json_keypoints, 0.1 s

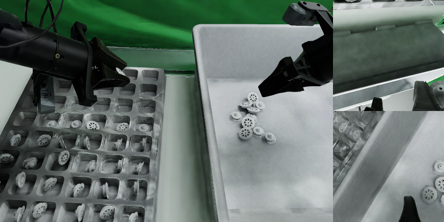R 404 -149 154, 22 55 -81, 56 -75 -35, 48. L 416 119 166, 36 -70 -62, 93 24 27, 25. Camera 29 33 509, 66 1 -75, 2 -100 1
{"right": {"points": [377.6, -214.9, 251.5, 385.1, -124.0, 166.5, 423.1, -174.9, 142.5]}, "left": {"points": [372.0, 202.7, 240.6, 436.6, 124.4, 172.6, 394.5, 113.5, 160.2]}}

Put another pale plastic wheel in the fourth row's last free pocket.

{"right": {"points": [381.5, -212.9, 240.7, 381.9, -132.8, 145.2, 422.9, -183.9, 126.7]}, "left": {"points": [373.6, 237.2, 244.9, 426.6, 166.3, 163.0, 404.6, 160.1, 157.5]}}
